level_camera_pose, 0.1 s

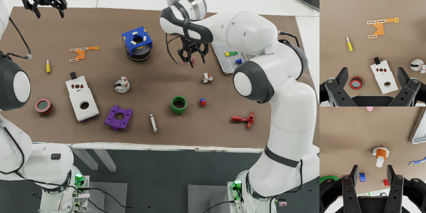R 193 934 686, 37 84 -39, 93 -29 24, 54. L -412 726 747, -1 100 -4, 100 1 4, 88. Camera 1031, 2 90 44, 100 -2 0
R548733421537584461593471524054 L397681437499600496600501504088

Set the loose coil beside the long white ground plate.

R552736422540581458592465519054
